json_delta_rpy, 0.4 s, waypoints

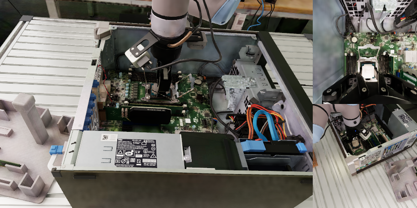R 334 -47 43, 0 0 -100, 100 0 0, 44. Camera 810 -105 492, -67 7 -73, 2 100 8

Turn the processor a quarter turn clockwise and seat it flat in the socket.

{"arm": {"position": {"x": -0.2, "y": 0.1, "z": -3.9}, "rotation": {"roll": 0.1, "pitch": 0.1, "yaw": 0.8}, "grip": 0.04}}
